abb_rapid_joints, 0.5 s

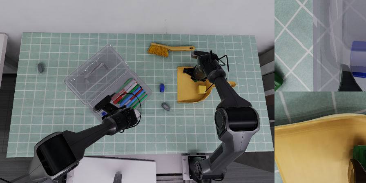R joints 1 119 -80 -12 55 23, 396 -332 32, 1 -19 -98, -26 -95 18, 19. L joints -58 116 -67 19 66 -108, 209 91 28, 5 39 -92, 65 -71 -27, 26. Camera 147 12 868, 21 -6 -98, -1 -100 6
T_ROB_R: MoveAbsJ [1.3,118.8,-79.6,-11.6,54.7,23.2], vmax, fine, tool0;
T_ROB_R: g_MoveTo 19.0;
T_ROB_L: MoveAbsJ [-57.6,115.6,-67.3,19.4,66.3,-108.4], vmax, fine, tool0;
T_ROB_L: g_MoveTo 26.5;

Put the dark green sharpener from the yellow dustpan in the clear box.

T_ROB_R: MoveAbsJ [5.0,110.8,-79.1,-5.8,62.0,16.8], vmax, fine, tool0;
T_ROB_R: g_MoveTo 0.0;
T_ROB_L: MoveAbsJ [-63.6,102.7,-67.6,18.5,68.0,-110.9], vmax, fine, tool0;
